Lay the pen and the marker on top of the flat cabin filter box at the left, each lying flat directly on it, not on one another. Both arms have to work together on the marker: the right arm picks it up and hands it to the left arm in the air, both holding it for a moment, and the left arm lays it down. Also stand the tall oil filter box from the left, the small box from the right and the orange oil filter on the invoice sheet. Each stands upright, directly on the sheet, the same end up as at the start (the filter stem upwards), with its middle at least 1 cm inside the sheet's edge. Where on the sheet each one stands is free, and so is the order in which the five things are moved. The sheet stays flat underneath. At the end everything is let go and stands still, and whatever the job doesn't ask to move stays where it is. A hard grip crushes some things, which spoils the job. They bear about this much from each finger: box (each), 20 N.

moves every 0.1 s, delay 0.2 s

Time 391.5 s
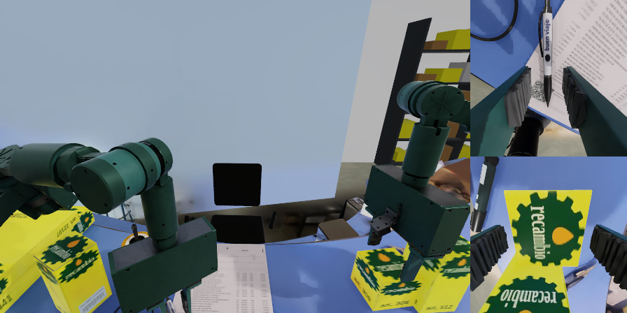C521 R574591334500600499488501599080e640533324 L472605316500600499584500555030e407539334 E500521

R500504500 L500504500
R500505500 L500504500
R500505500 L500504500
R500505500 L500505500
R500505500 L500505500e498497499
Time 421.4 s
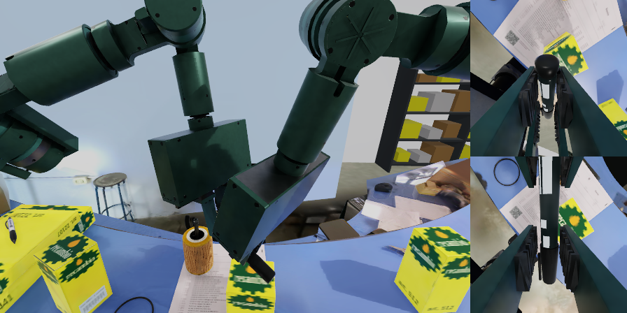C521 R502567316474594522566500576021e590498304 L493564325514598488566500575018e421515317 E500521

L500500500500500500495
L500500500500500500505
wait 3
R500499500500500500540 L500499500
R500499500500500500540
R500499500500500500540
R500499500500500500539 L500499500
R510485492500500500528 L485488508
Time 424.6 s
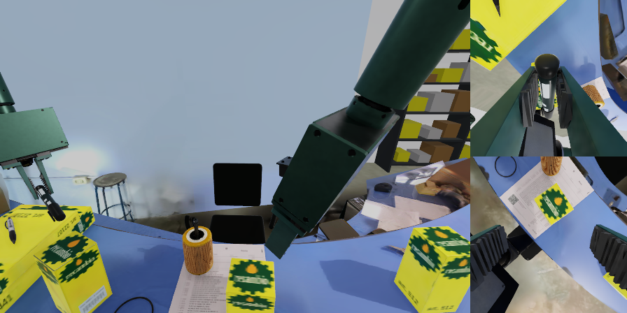C521 R517553312475594523566499575080e605492298 L386568352529594480563497578017e343535316 E500521

L439534474495498496500e462533472
L453528476496499497500e471527475
L467521480497499497500e480520481
L481512488498499498500e489512488
L493505495e496504495
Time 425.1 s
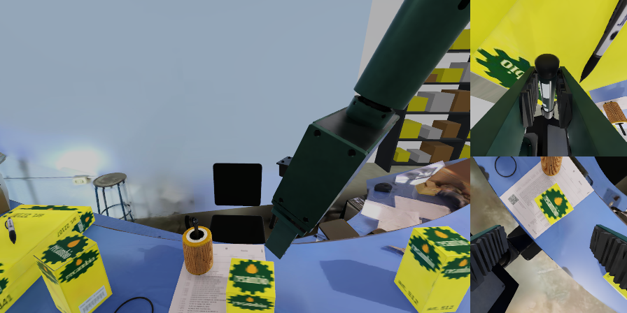C521 R517553312475594523566499575080e605492298 L357584340536589473561499579017e324550304 E500521

hold
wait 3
L500501500
L500504501
L500505501
L500505500
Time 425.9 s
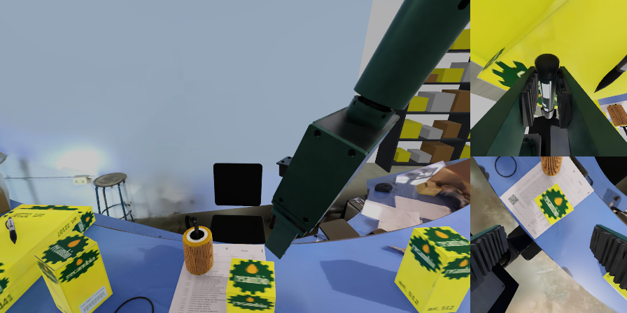C521 R517553312475594523566499575080e605492298 L355586339536589472561500579017e322553302 E500521

L500505500
L500505500
L500505500
L500503500
hold
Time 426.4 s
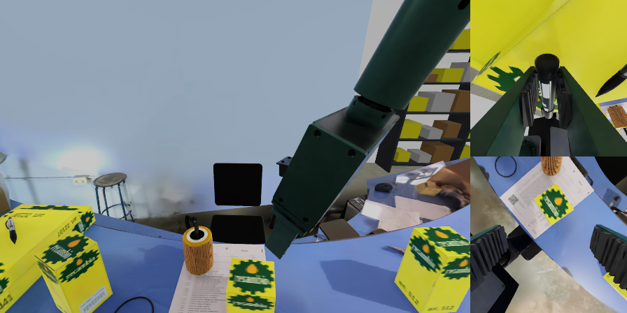C521 R517553312475594523566499575080e605492298 L356588339536589472561500579017e322554301 E500521

hold
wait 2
L500500500500500500540
L500499500500500500540
L499499500500500500540
L500499500500500500540
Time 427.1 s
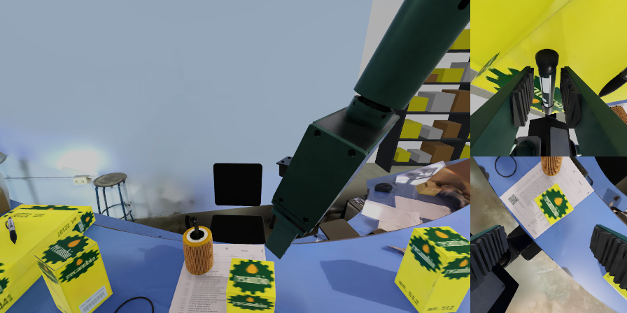C521 R517553312475594523566499575080e605492298 L356589339537589473561499579031e322554301 E500521

L504480499501502500533
L507460498502504500522
L519459496506510501510
L528467494508514502500
L531470493508516502500
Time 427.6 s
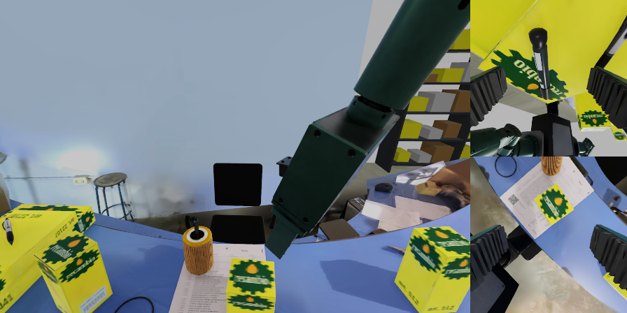C521 R517553312475594523566499575080e605492298 L358579338534590473565498576080e324549304 E500521

L532470493508517502500
L533470493509517502500
L533471493509517501500
L518483496505510501500
L505495499e502492498
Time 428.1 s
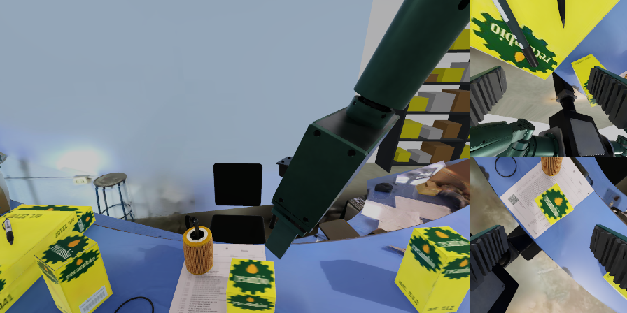C521 R517553312475594523566499575080e605492298 L376562334523595479586490550081e331538308 E500521

Le499496497
hold
hold
hold
L506500501502503500500e502498501
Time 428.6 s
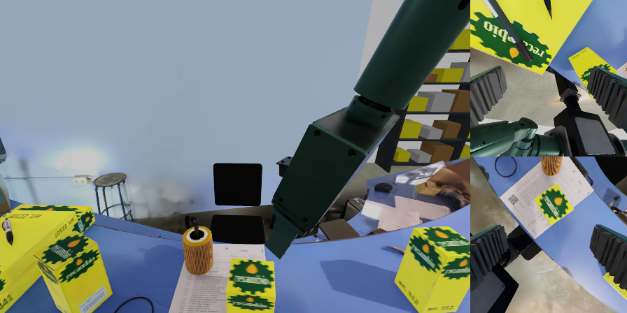C521 R517553312475594523566499575080e605492298 L377561334522595479587490548081e334534308 E500521

L522502504508512502500e507493504
L542505506515523504500e515487508
L558508504520532505500e521483511
L566513499521539505500e525482512
L565518492520541506500e527482511
L558520486517538506500e526484510
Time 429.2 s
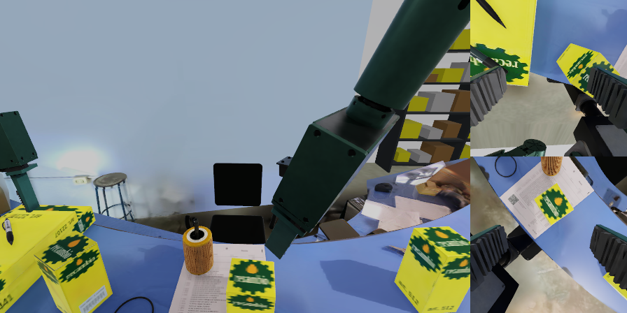C521 R517553312475594523566499575080e605492298 L397564336513599496599488507081e340529311 E500521

L544518485513532504500e521488507
L526512489507520503500e512493504
L509505496502507501500e506496501
hold
hold
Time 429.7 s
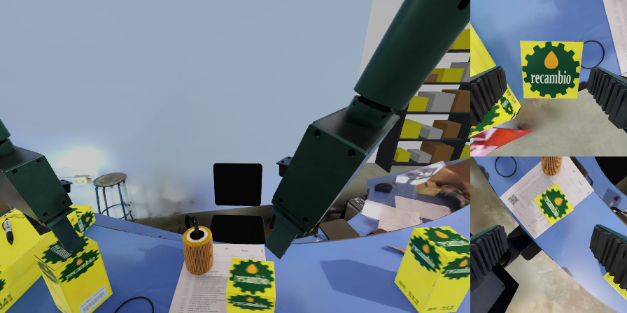C521 R517553312475594523566499575080e605492298 L420572330509599514588499453081e350523315 E500521

hold
hold
L500502500
L501503500
L501504501
L500505501
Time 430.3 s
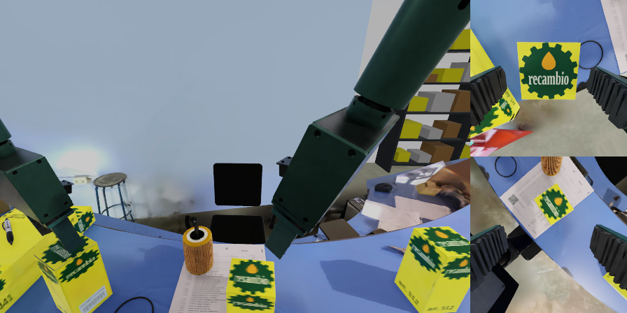C521 R517553312475594523566499575080e605492298 L420572330509599514588499453081e350523316 E500521

L500505500501500501500
L500505500
L500504501
hold
hold
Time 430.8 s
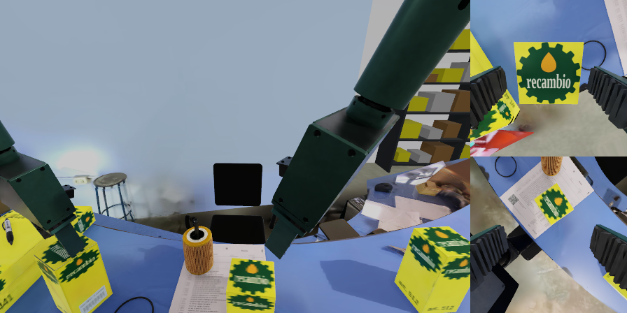C521 R517553312475594523566499575080e605492298 L421574330508598515588500452081e350524316 E500521

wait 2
L501501500
L501502500499500499500
L501503500
L500505500
L500505500
L500505500
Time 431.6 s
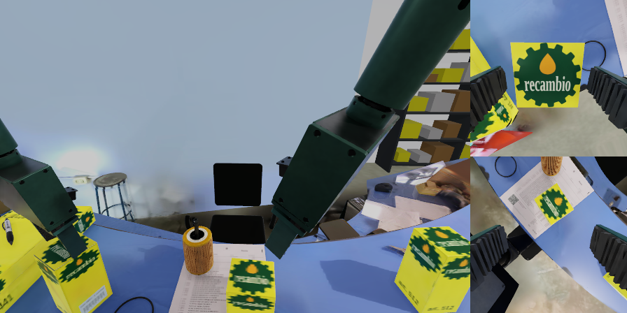C521 R517553312475594523566499575080e605492298 L421576330509599514588499453081e350525316 E500521

L500505500
L500505500
L501504500
L500504500
L500505500
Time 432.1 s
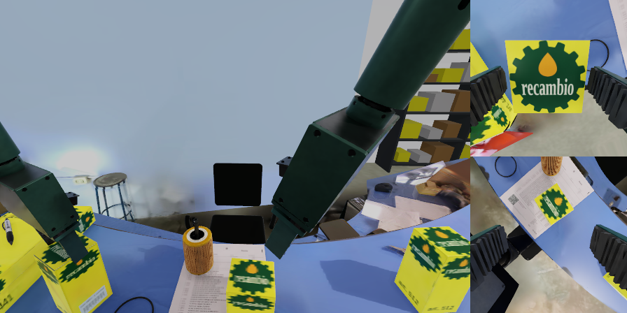C521 R517553312475594523566499575080e605492298 L421578330509599514588499452081e349526317 E500521

L500505500e501507505
L500505500e502508506
L500505500
L500505500
L500505500
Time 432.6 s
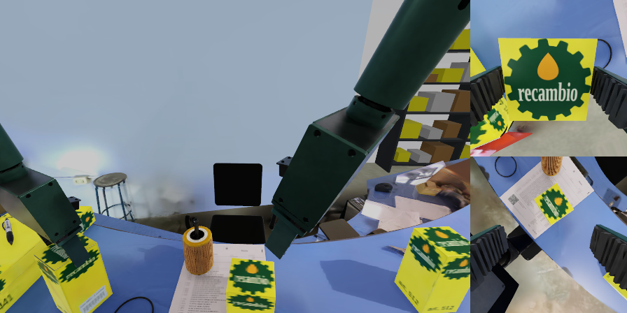C521 R517553312475594523566499575080e605492298 L421581330509599514588499453081e349529318 E500521

L500505500
L500504500
hold
hold
hold
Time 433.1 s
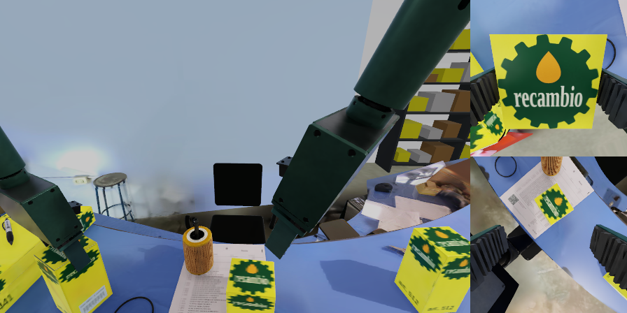C521 R517553312475594523566499575080e605492298 L421583330509599514588499453081e349530319 E500521

hold
L500500499500500500495
L501500500500500500495
L501500500500500500495
L500500500500500500495
L500500500500500500495
hold
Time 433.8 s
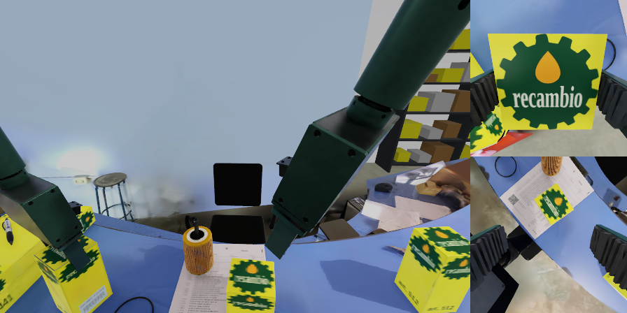C521 R517553312475594523566499575080e605492298 L421583330509599514588499453075e350529319 E500521

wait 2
L509479498500500500507
L518458497
L513471498
L503492499
hold
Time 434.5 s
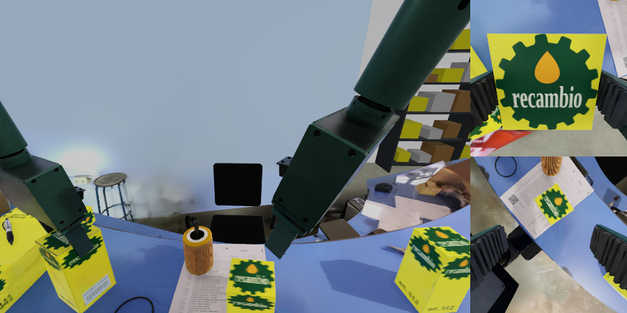C521 R517553312475594523566499575080e605492298 L426573330510598515588498453075e355523319 E500521

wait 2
L507499499e506496501
L527498498499499500500e523487503
L551499495499497500500e544476505
L569501491499496500500e562471503
L578505487499496500500e572470498
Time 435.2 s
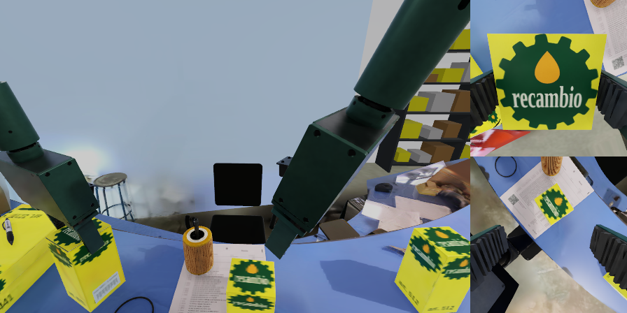C521 R517553312475594523566499575080e605492298 L433573329509599514589498454075e362519319 E500521

L578511484500495501500e575474492
L571515484501495501500e571480488
L556515486502496501500e557488487
L534510491502497500500e535494491
L513504496e513498496
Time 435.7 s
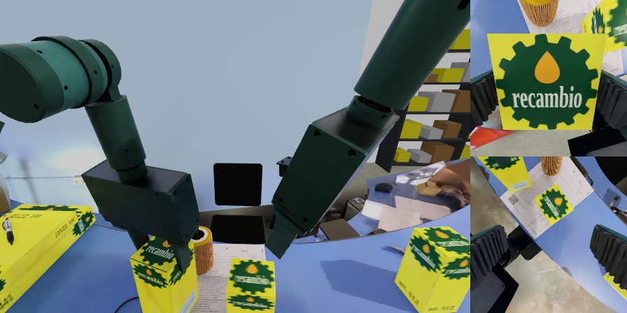C521 R517553312475594523566499575080e605492298 L471577322508599514593498462075e395507317 E500521

hold
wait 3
L500502501
L500504501
L499505500
L499505500499500501500
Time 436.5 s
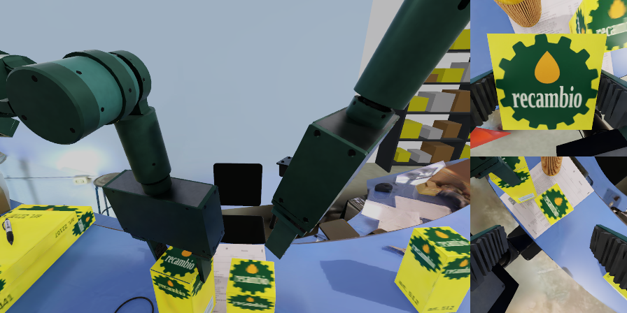C521 R517553312475594523566499575080e605492298 L477579320507599516593499464075e403505315 E500521

L500505500
L500505500
L500504500
L500504501
L500502501
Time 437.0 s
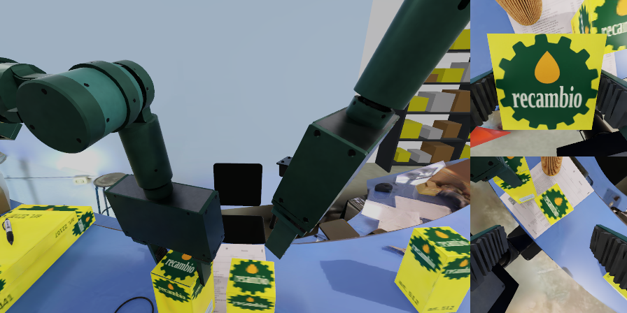C521 R517553312475594523566499575080e605492298 L477581320507599515593499464075e403506315 E500521

hold
hold
hold
L500500499500500500514
L500500500500500500506
hold
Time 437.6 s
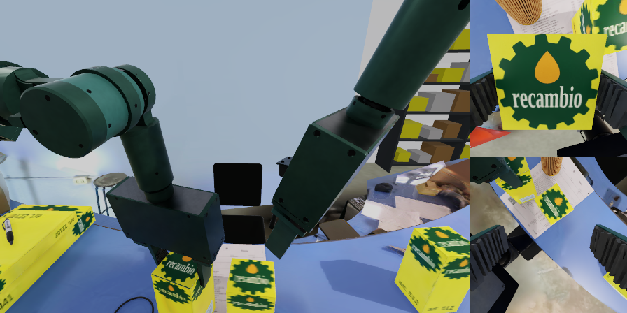C521 R517553312475594523566499575080e605492298 L477582320507599515593499464076e404507316 E500521

hold
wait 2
L499481501499500500500
L497462502498500501500
L490462507494500502500
L483469511489500504500
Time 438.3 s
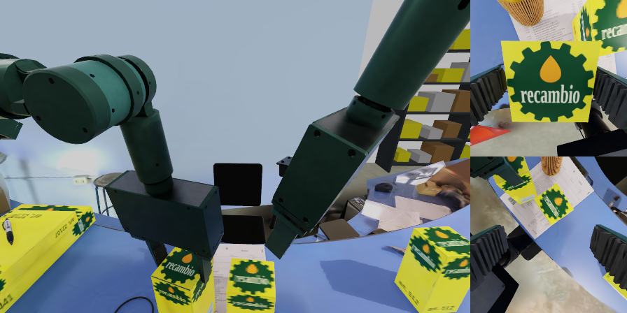C521 R517553312475594523566499575080e605492298 L476578321506599514594499465080e404506315 E500521

L478472515486500505500
L477474516485500506500
L487487509491499504500
L497498501
hold
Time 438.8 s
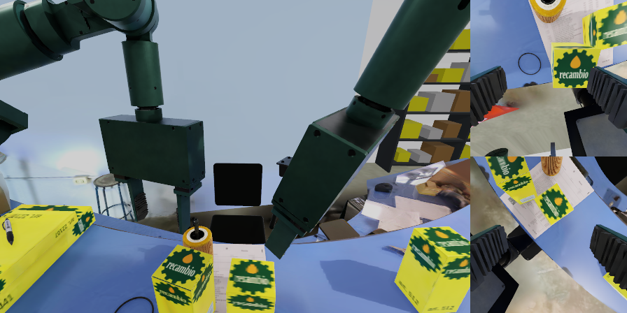C521 R517553312475594523566499575080e605492298 L467561328499600494593499464080e406507315 E500521

hold
hold
hold
hold
hold
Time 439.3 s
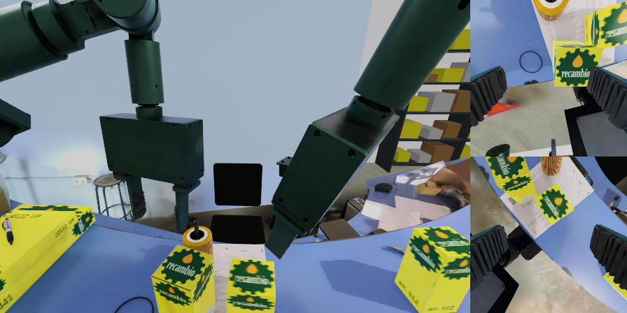C521 R517553312475594523566499575080e605492298 L467561328498600493594500465080e406507316 E500521

hold
hold
hold
hold
hold
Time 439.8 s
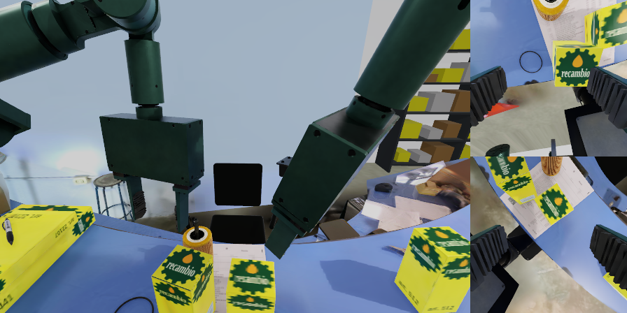C521 R517553312475594523566499575080e605492298 L467561328498600493594500465080e406507316 E500521

hold
hold
hold
hold
hold
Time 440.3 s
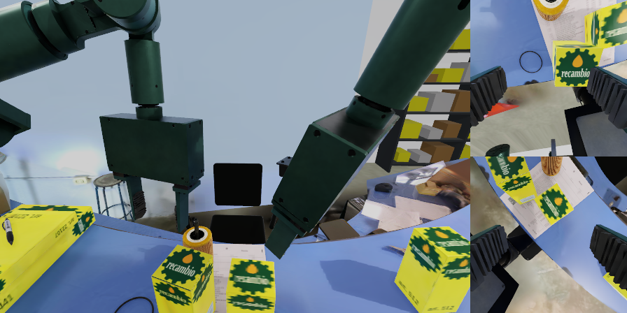C521 R517553312475594523566499575080e605492298 L467561328498600493594500465080e406507316 E500521

done
